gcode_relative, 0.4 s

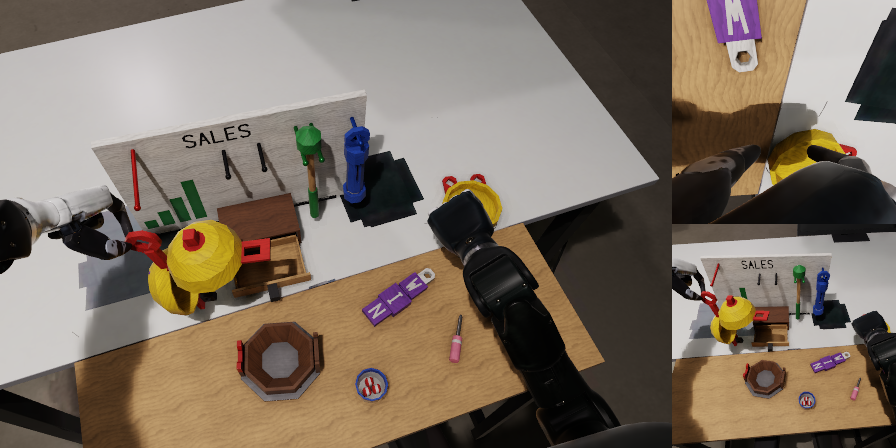R 516 -224 73, 26 -12 -96, 93 30 22, 35, tips -31 82 171, -32 138 177, -32 98 117, -52 101 114, -69 103 109. L 528 243 242, -15 -36 -92, 98 -16 -10, 7, tips -7 94 171, -7 128 182, 6 98 122, 25 101 123, 44 103 122. Camera 141 72 862, 48 -13 -87, -25 -97 0

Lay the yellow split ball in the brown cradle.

T1 G91 G1 X-20.2 Y36.8 Z7.9 A-6.2 B-3.8 C14.6 S49.0
T1 M100 (thumb) 0.0 -2.2 0.3
T1 M100 (index) -0.1 2.1 0.4
T2 G91 G1 X-14.8 Y0.3 Z-6.0 A-15.0 B3.0 C-3.6 S0.0
